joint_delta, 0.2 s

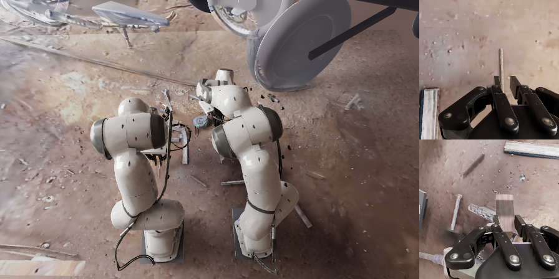R joints 39 27 -28 -111 25 104 70, 463 -61 151, -49 11 -86, 85 30 -44, 34. L joints -1 20 7 -142 1 136 7, 340 269 37, -44 1 -90, 6 100 -1, 24. Camera -164 11 1269, 46 -2 -89, -4 -100 1

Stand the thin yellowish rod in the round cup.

R524478462497470477652466 L500500500500500500500499
